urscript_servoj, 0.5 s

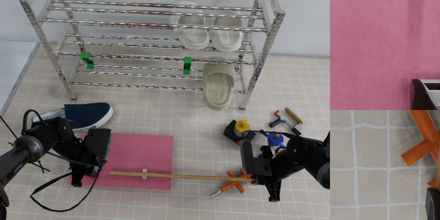R joints 5 94 -54 13 51 -94, 287 -227 60, 7 19 -98, 100 5 8, 9. L joints -2 94 -55 -17 57 97, 278 238 59, -2 -23 -97, -100 -1 2, 22. Camera 10 11 764, 58 5 -81, 8 -100 0
servoj([0.0911, 1.6359, -0.9406, 0.2270, 0.8938, -1.6420]) # right
rq_move(231) # right
servoj([-0.0432, 1.6320, -0.9547, -0.2917, 0.9879, 1.6920]) # left
rq_move(199) # left

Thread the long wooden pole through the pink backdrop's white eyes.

servoj([0.1496, 1.6749, -0.9864, 0.2066, 0.8707, -1.5722]) # right
rq_move(255) # right
servoj([-0.0845, 1.6488, -0.9764, -0.2856, 0.9600, 1.6465]) # left
rq_move(255) # left
